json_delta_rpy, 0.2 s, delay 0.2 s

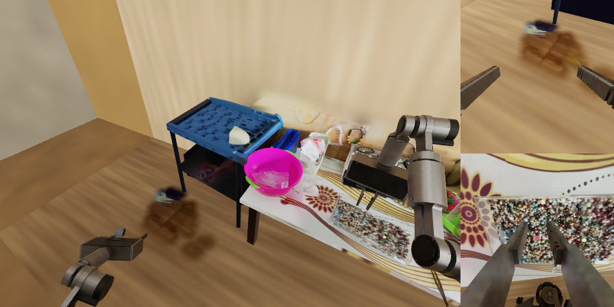R 620 -419 64, 5 -6 -100, -63 -78 1, 24. L 602 392 -106, 75 1 -66, 0 -100 -2, 92. Base. Camera 140 -1 641, 79 3 -61, 3 -100 -1

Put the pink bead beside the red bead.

{"right": {"position": {"x": 0.3, "y": 0.2, "z": 0.0}}}
